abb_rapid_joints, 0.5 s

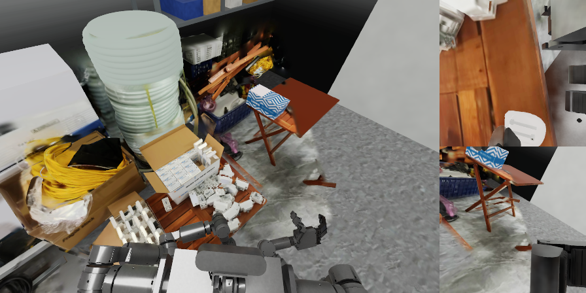R joints -111 105 -141 104 53 116 128, 364 -429 206, 93 0 -37, 12 95 30, 124, tips -60 -28 152, -103 -170 146, -79 -190 142, -6 -90 64. L joints -103 -124 154 -54 -32 83 77, 219 29 2, 43 65 -63, -17 -63 -76, 68, tips -58 74 135, -70 148 128, -50 177 130, -11 105 33. Camera -44 32 1254, 64 2 -77, 7 -100 3
T_ROB_R: MoveAbsJ [-110.9,105.1,-141.4,104.4,53.2,115.9,127.8], vmax, fine, tool0;
T_ROB_R: g_MoveTo 124.0;
T_ROB_R: Set_thumb [-60.3,-28.5,151.8];
T_ROB_R: Set_index [-102.8,-169.5,146.0];
T_ROB_R: Set_middle [-78.6,-190.3,142.2];
T_ROB_R: Set_ring [-5.7,-90.1,63.9];
T_ROB_L: MoveAbsJ [-102.9,-124.2,154.4,-53.6,-32.0,82.8,76.5], vmax, fine, tool0;
T_ROB_L: g_MoveTo 67.6;
T_ROB_L: Set_thumb [-58.3,74.2,135.0];
T_ROB_L: Set_index [-70.3,148.2,128.4];
T_ROB_L: Set_middle [-49.7,177.0,130.1];
T_ROB_L: Set_ring [-10.8,104.9,33.2];

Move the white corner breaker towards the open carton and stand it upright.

T_ROB_R: Set_index [-102.9,-169.6,146.0];
T_ROB_L: MoveAbsJ [-101.1,-125.3,151.4,-53.6,-28.1,83.9,78.2], vmax, fine, tool0;
T_ROB_L: g_MoveTo 70.9;
T_ROB_L: Set_thumb [-58.2,74.6,134.6];
T_ROB_L: Set_index [-70.1,147.7,128.3];
T_ROB_L: Set_middle [-49.4,176.5,130.1];
